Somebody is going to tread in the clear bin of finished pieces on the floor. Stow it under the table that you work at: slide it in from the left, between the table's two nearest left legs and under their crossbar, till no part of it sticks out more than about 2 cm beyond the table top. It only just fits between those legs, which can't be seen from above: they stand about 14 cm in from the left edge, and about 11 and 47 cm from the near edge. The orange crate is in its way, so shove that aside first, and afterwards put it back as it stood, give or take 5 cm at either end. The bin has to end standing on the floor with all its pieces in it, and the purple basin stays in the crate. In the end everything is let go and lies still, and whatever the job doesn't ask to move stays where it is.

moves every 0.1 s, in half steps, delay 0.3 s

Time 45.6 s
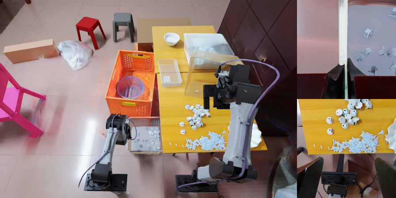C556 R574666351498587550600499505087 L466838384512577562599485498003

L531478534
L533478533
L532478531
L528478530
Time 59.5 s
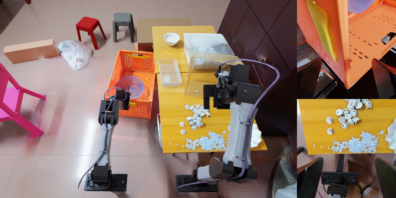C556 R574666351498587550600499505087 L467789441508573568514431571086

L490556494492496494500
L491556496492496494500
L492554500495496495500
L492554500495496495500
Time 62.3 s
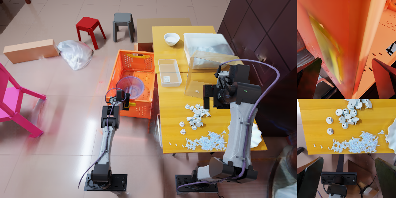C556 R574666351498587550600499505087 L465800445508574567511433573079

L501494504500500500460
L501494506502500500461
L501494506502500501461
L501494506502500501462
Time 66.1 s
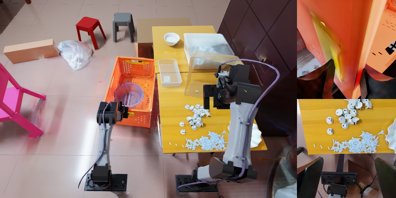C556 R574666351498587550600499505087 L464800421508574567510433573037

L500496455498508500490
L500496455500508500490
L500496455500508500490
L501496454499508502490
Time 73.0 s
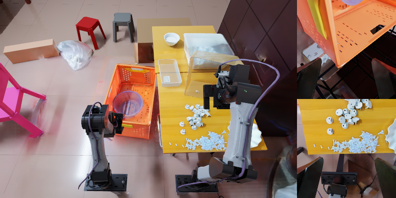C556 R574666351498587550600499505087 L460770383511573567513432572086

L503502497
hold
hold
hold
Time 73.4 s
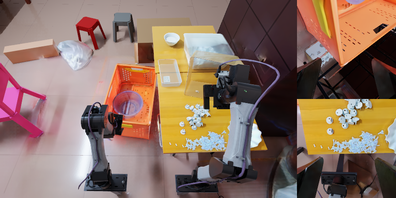C556 R574666351498587550600499505087 L460770382512574566514433573086

hold
hold
hold
hold
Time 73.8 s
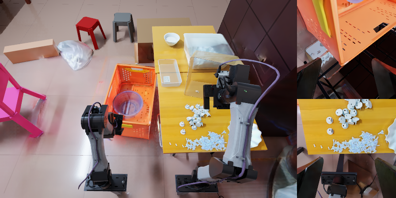C556 R574666351498587550600499505087 L461770381512574566514433573086

hold
hold
hold
hold
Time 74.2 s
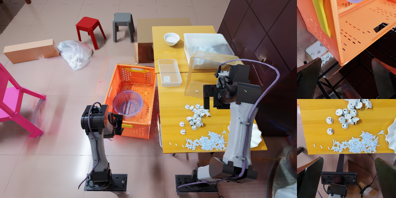C556 R574666351498587550600499505087 L461770382512574566514433573086

hold
hold
hold
hold
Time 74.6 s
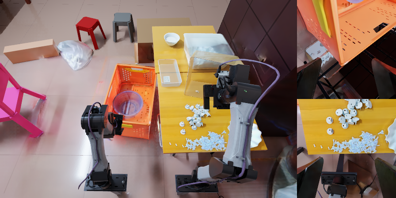C556 R574666351498587550600499505087 L461770382512574566514433573086

done
